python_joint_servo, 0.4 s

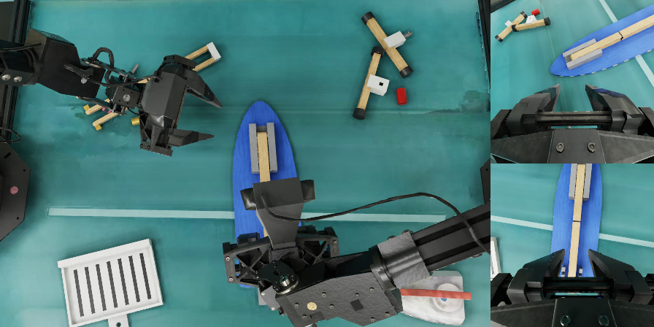R joints 22 27 0 -30 71 115, -71 -28 71, 46 8 -88, 15 -99 -1, 35. L joints 30 11 48 61 -31 -18, 120 73 52, -7 -79 -61, -94 25 -22, 43. Camera -164 5 799, 27 1 -96, 0 -100 -1
right.servo_j([0.385, 0.474, 0.003, -0.517, 1.243, 2.002])
right.gripper.move(0.035)
left.servo_j([0.525, 0.189, 0.843, 1.071, -0.534, -0.316])
left.gripper.move(0.043)

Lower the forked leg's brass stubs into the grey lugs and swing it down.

right.servo_j([0.526, 0.194, 0.466, -0.828, 0.885, 1.933])
right.gripper.move(0.036)
left.servo_j([0.376, 0.047, 0.858, 0.925, -0.126, 0.211])
left.gripper.move(0.050)
